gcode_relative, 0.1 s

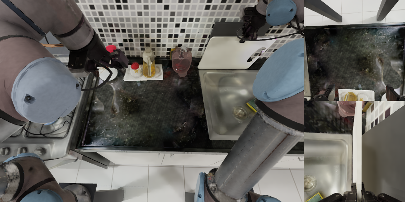R 737 -435 265, 17 -1 -99, 99 0 17, 8. L 399 150 399, 17 -16 -97, 3 99 -16, 88. Camera 72 1 806, 49 2 -87, 2 -100 -1

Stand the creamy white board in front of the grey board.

T1 G91 G1 X0.2 Y-0.1 Z0.6 A0.0 B0.0 C0.0 S0.0
